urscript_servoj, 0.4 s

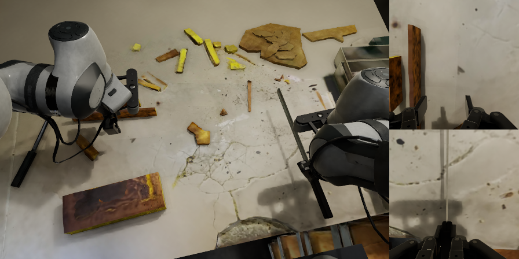R joints -2 -21 -3 -169 -3 135 -5, 265 -332 97, -20 0 -98, 4 -100 -1, 17. L joints -2 18 -11 -125 8 141 75, 540 186 86, -2 2 -100, -100 6 2, 59. Camera 147 21 772, 43 -8 -90, -19 -98 0
servoj([-0.0338, -0.3628, -0.0600, -2.9467, -0.0548, 2.3630, -0.0960]) # right
rq_move(206) # right
servoj([-0.0317, 0.3069, -0.1892, -2.1864, 0.1393, 2.4643, 1.3013]) # left
rq_move(86) # left

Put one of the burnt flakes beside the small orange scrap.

rq_move(254) # right
servoj([-0.0341, -0.1665, -0.2167, -2.7744, -0.0485, 2.6089, 1.3176]) # left
